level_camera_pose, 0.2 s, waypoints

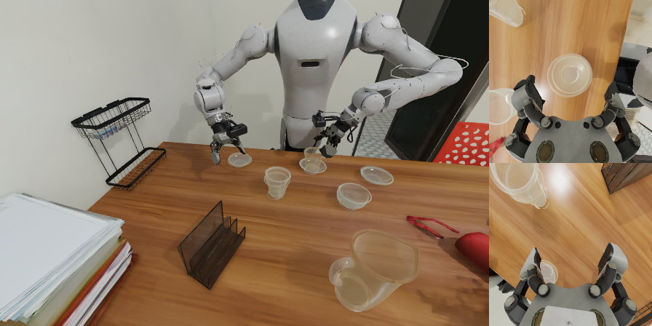R -67 426 615, 31 82 -48, -83 -1 -55, 114. L 302 450 718, -58 82 2, 3 0 100, 120. Camera 565, -2 58 81, 100 4 0
R483606404531582452417499445114 L575612430442582502503500600120

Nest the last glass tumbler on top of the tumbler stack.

L572617430442582502503499600120
